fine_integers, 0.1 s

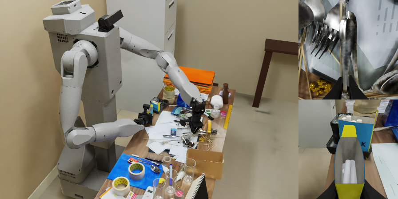R 320 114 39, 0 96 -29, 100 0 0, 25. L 657 38 42, -5 -4 -100, -59 81 0, 10. Camera 890 -1451 1310, -28 78 -56, 94 34 0
32020,11367,3899,-14207,-14261,-10538,2540,65702,3761,4200,9601,-29247,360,1015

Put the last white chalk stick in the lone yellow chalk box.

32029,11364,3902,-14217,-14255,-10549,2223,66064,4520,4312,9972,-29122,384,626
